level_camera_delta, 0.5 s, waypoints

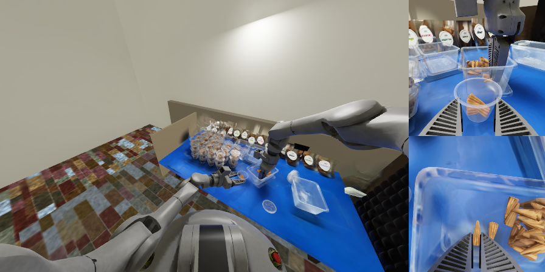R 387 670 498, 0 100 0, 83 0 55, 11. L 247 648 494, 88 34 34, 36 0 -93, 53. Base. Camera 693, 0 54 84, 100 0 0

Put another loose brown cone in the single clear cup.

R486413502500503501498 L500500500500500500499 B500500500
